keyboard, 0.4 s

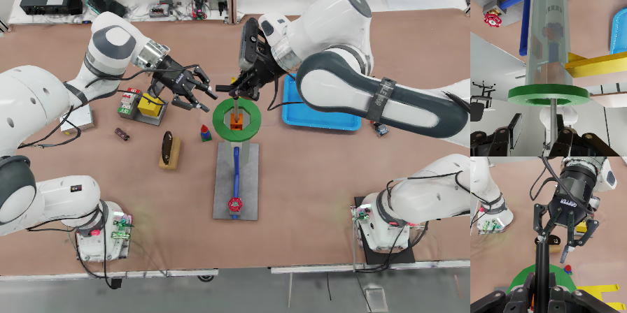R -10 638 441, -61 79 4, 7 0 100, 17. L -86 729 460, 78 47 -41, 47 0 88, 41. Camera 1120, -2 93 37, 100 2 0

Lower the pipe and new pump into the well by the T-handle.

R> f18 s8 x17 L> x1
